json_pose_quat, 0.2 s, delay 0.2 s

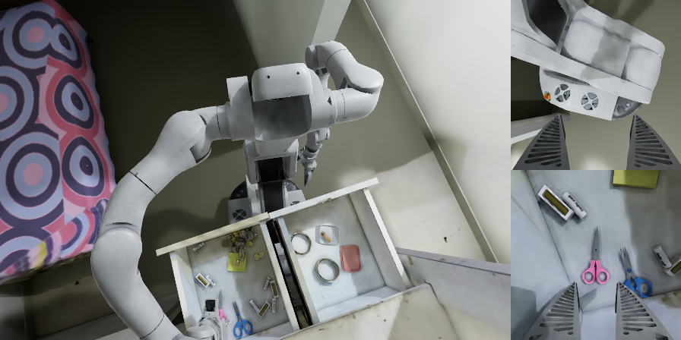R 347 -289 59, 20 -3 -98, 12 99 0, 67. L -214 184 -268, 37 -15 -92, -90 -31 -31, 119. Base. Camera 20 -102 1055, -23 3 -97, 14 99 0
{"right": {"position": [0.347, -0.289, 0.059], "rotation": [0.100, 0.060, 0.993, -0.008], "gripper": 0.067}, "left": {"position": [-0.214, 0.184, -0.268], "rotation": [0.054, -0.784, 0.587, -0.196], "gripper": 0.119}, "base": [0.000, 0.000, 0.000]}

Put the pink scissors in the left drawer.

{"right": {"position": [0.349, -0.289, 0.036], "rotation": [0.102, 0.061, 0.993, -0.004], "gripper": 0.069}, "left": {"rotation": [0.053, -0.783, 0.587, -0.196]}}
